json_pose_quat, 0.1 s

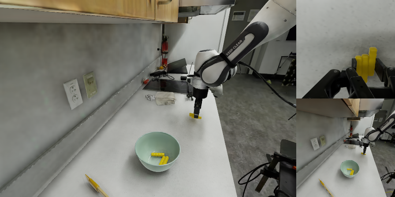R 574 -147 37, -2 1 -100, -29 96 1, 32. Camera 344 542 484, 58 -68 -45, -77 -64 -1
{"arm": {"position": [0.574, -0.147, 0.037], "rotation": [0.010, 0.145, -0.989, -0.006], "gripper": 0.032}}

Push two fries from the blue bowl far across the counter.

{"arm": {"position": [0.582, -0.156, 0.024], "rotation": [-0.002, 0.158, -0.987, -0.002], "gripper": 0.000}}
